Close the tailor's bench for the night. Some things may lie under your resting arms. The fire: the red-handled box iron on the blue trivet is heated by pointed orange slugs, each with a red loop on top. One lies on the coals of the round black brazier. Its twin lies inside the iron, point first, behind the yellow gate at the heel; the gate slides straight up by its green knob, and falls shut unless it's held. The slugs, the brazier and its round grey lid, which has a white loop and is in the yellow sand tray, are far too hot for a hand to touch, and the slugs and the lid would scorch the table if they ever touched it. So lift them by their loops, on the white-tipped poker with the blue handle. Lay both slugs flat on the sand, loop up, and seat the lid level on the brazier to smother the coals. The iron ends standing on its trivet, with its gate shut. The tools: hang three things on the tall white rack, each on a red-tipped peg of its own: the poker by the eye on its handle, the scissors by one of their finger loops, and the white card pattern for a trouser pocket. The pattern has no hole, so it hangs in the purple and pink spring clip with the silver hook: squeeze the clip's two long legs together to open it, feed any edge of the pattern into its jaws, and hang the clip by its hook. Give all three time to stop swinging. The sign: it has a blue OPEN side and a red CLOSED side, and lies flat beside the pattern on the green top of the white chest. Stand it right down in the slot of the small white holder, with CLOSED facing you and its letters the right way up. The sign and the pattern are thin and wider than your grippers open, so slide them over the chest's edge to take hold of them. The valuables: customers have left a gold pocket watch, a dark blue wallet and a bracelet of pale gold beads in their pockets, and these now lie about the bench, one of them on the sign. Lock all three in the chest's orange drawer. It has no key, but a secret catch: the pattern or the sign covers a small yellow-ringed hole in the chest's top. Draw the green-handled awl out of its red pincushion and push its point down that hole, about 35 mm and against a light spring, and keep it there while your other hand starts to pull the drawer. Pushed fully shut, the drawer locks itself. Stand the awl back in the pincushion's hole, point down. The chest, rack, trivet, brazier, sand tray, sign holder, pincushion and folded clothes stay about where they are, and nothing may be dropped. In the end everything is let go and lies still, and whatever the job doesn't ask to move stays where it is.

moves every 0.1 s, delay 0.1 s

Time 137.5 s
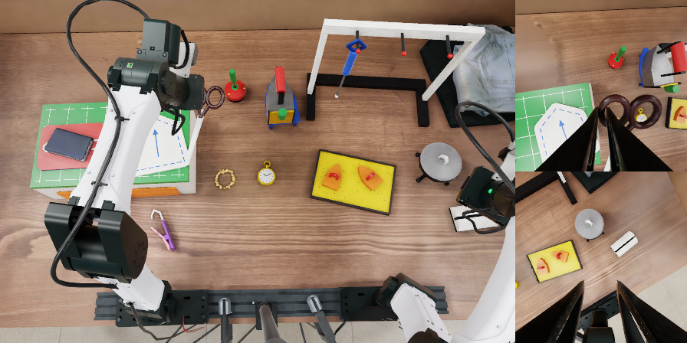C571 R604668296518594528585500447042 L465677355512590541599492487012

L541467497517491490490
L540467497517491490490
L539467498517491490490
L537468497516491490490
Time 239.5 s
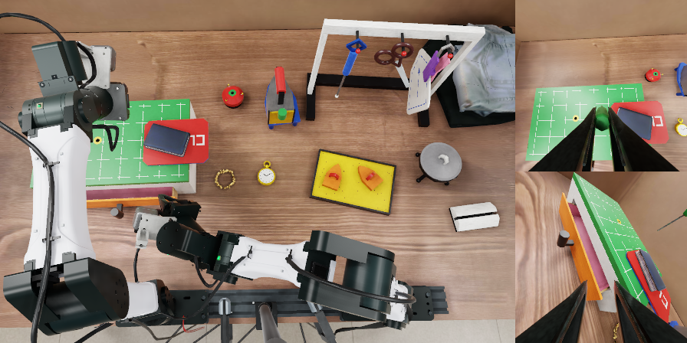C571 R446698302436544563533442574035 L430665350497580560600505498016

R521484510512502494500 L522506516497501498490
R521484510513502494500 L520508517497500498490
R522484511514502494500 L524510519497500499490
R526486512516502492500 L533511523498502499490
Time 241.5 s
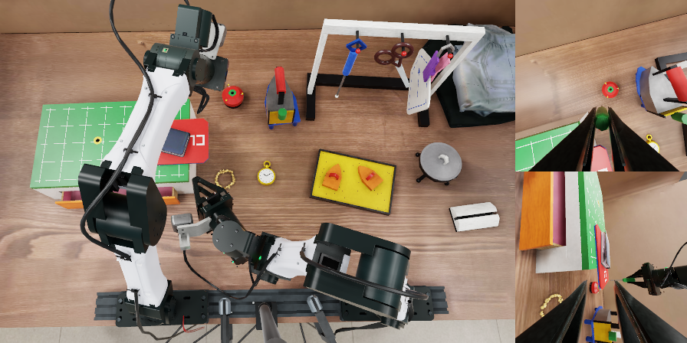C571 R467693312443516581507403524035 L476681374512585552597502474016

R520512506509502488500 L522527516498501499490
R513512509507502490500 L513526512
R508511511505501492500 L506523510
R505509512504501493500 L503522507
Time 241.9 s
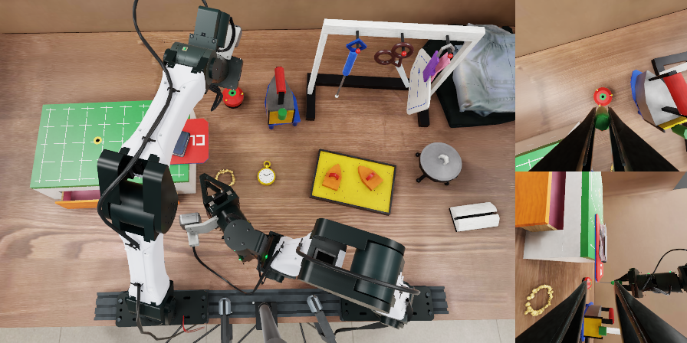C571 R471694314445512583499401514035 L483687378514585551596502471016

R503505511503500495500 L502525504497498499490
R500501509503500497500 L502530501496499500490
R498498509 L501533500495499500490
R497497509 L501534498494499500490
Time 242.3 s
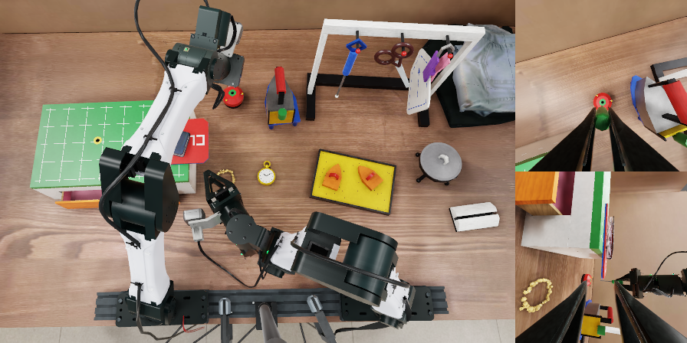C571 R472697317447513583493401511035 L484687380515583554596501472016

R497497509502500500500 L501534498494499500490
R497497508 L502532498495499500490
R498497506 L501529497495499501490
R499496504 L501526497495499501490
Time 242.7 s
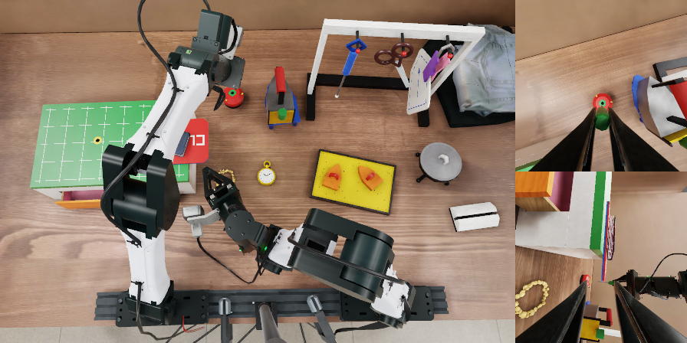C571 R472698319447513584492401510035 L484690380515583553596501471016

R499496503 L500525497495499500490
R499496503 L499525497495499500490
R499496503 L499525497495499500490
R500497502 L499521497495498500490
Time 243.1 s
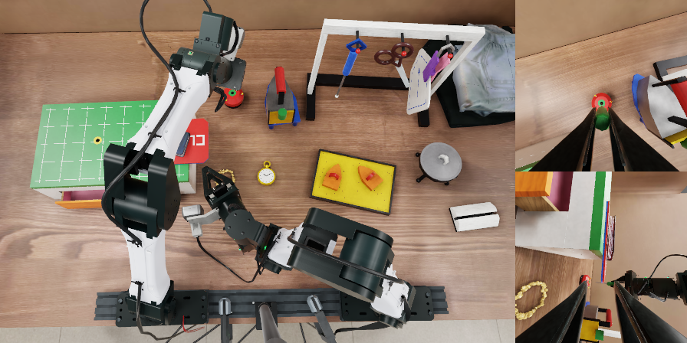C571 R471697319446512584492401510035 L485692380515584552596501471016

R500498501 L499512499497498500490
L499503500
hold
hold
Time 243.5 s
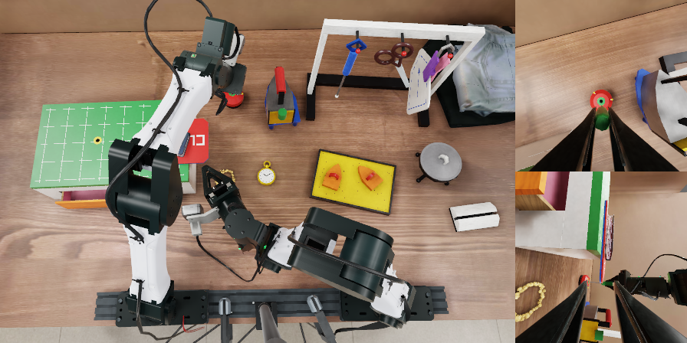C571 R471697320447512584493401510035 L484697379514586550596500473016

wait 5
L500499502501500500490
L500500504502500500490
L500500506
L500502507502500500490
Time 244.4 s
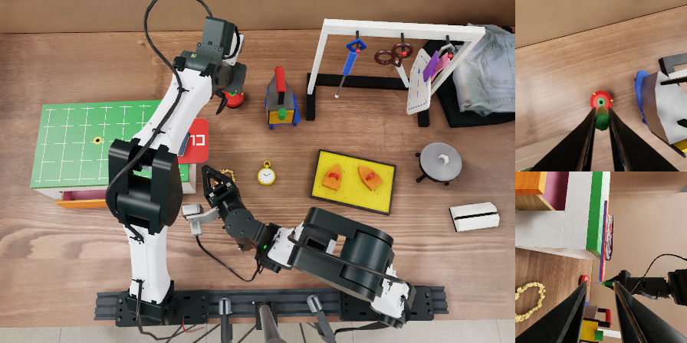C571 R471697320447512584493401510035 L485696380514585550596500473016

L500502505
L500502504
L499501503
L499501503
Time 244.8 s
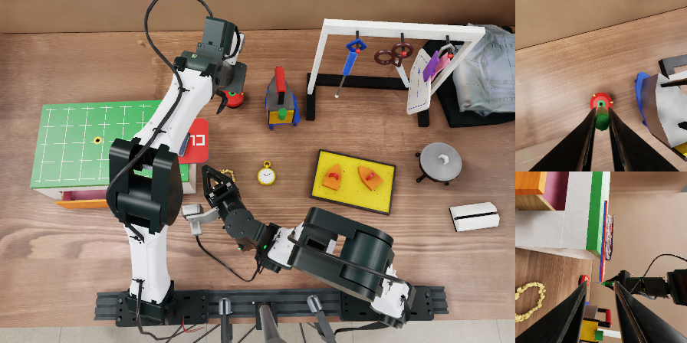C571 R471697320447512584493401510035 L485697381514585551596500473016

L499501503
L499501503
L499501503
L499500502
L500498502
L500497502
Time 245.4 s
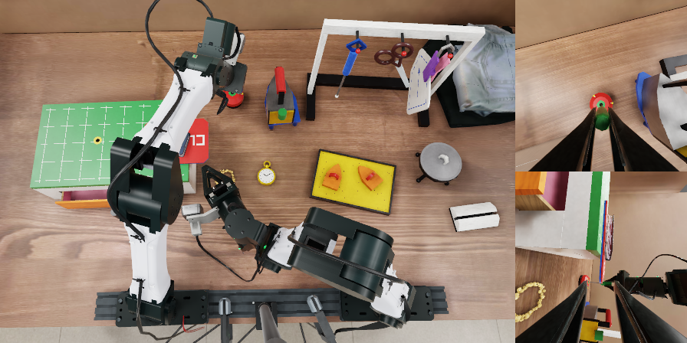C571 R471697320447512584493401510035 L485697381514585551596500473016

L500498501
L500498501
L500498501
L500498501
L500498501
L500498501
L500498501
L500498501
L500498501
L500498501
L500498501
L501498501
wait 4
L500504500
L500507501
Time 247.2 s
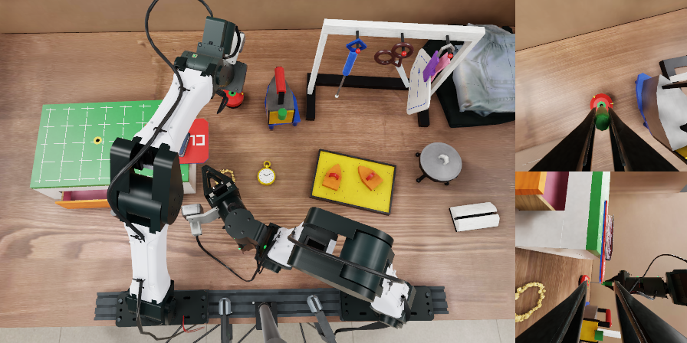C571 R471697320447512584493401510035 L485697381514584552596501473016

L500511500498500501490
L500517498497500501490
L500519498496500501490
L499518498497500501490
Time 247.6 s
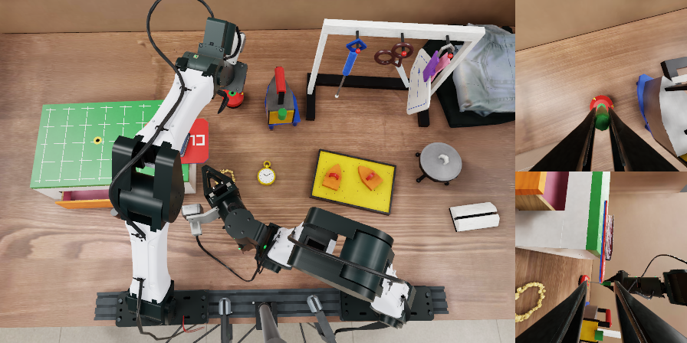C571 R471697320447512584493401510035 L485698382514584552596501473016

L499519498496500501490
L499520497496500501490
L499522496495500502490
L499525495494500502490
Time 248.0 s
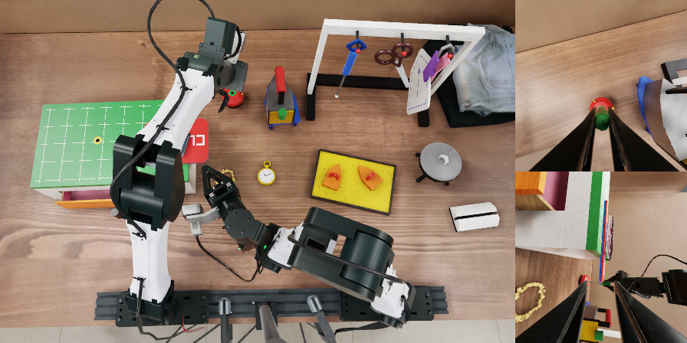C571 R471697320447512584493401510035 L485698383514584553596501473016

L499528495494500502490
L498531494493500502490
L498531493493500502490
L498531492493500502490
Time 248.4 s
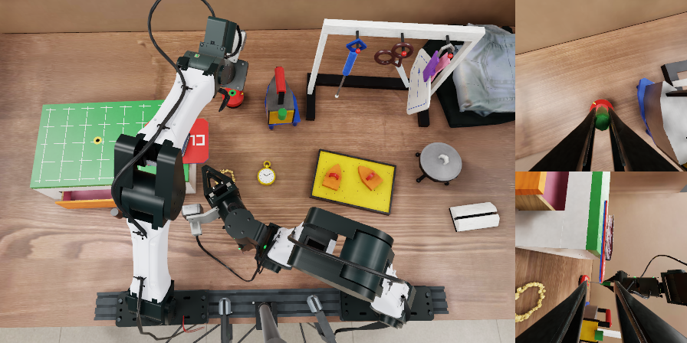C571 R471697320447512584493401510035 L486698384514583554596501473016

L498531491493500502490
L497531490492500502490
L497531490492500502490
L497531490492500502490
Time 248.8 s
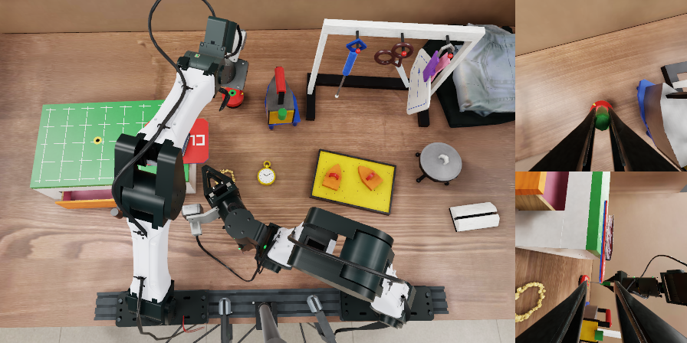C571 R471697320447512584493401510035 L486698385515583554596501473016

L498531490492500502490
L498530490492500502490
L498525489493500502490
L497519489494500502490
L497513488495500502490
L496508488496500502490
L496502488496500501490
L495497487497500501490
L495491487
L496485487499500501490
L497485489
L497486491
L497488491
